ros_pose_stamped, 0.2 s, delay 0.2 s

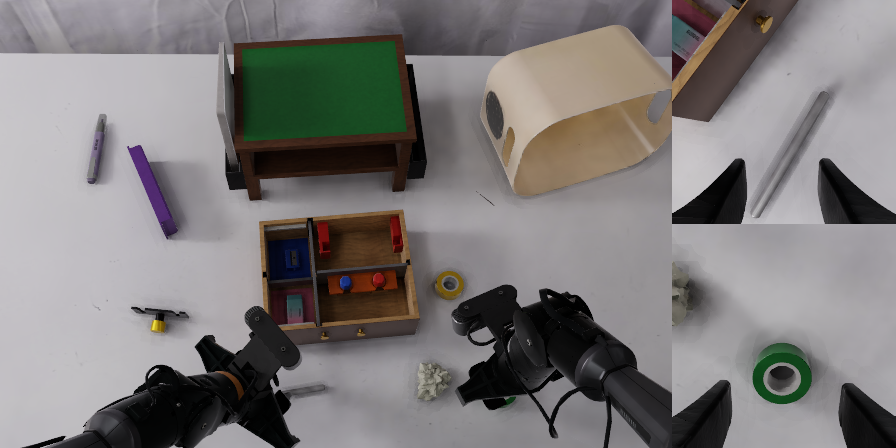R 235 -204 50, 0 0 -100, 43 -90 0, 59. L 222 92 62, 32 -32 -89, -74 -67 -3, 38. Camera -9 8 972, 45 1 -89, 2 -100 0
right_pose: {position: {x: 0.2354, y: -0.2045, z: 0.0503}, orientation: {x: 0.975, y: 0.220, z: 0.002, w: 0.001}}
right_gripper: {position: 0.0592}
left_pose: {position: {x: 0.2217, y: 0.0919, z: 0.0620}, orientation: {x: 0.887, y: -0.399, z: 0.219, w: 0.081}}
left_gripper: {position: 0.0384}

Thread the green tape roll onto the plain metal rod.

right_pose: {position: {x: 0.2337, y: -0.2042, z: 0.0491}, orientation: {x: 0.974, y: 0.225, z: -0.001, w: 0.001}}
right_gripper: {position: 0.0596}
left_pose: {position: {x: 0.2199, y: 0.1058, z: 0.0517}, orientation: {x: 0.826, y: -0.542, z: 0.144, w: 0.062}}
left_gripper: {position: 0.0326}
